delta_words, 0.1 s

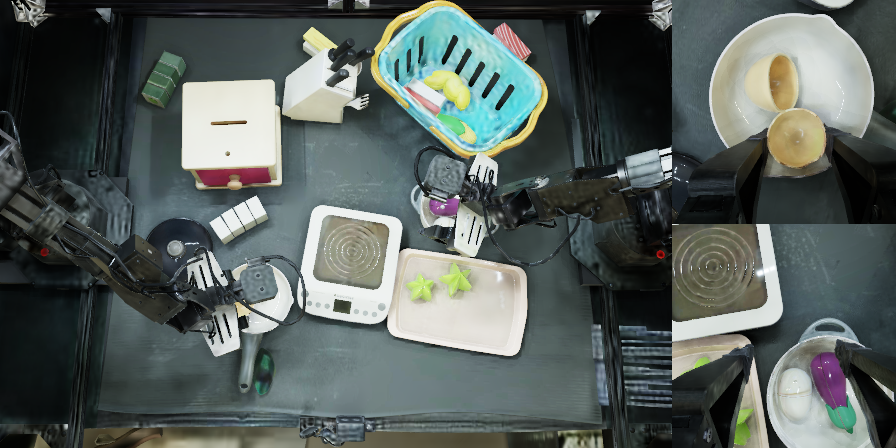R 156 961 272, -58 80 16, 30 3 95, 62. L -149 1033 132, 32 94 11, 32 0 -95, 39. Camera 1055, 1 97 25, 100 -1 0

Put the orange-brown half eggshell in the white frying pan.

R right 0 L right 1 down 4 away 4 ccw 1 open 13
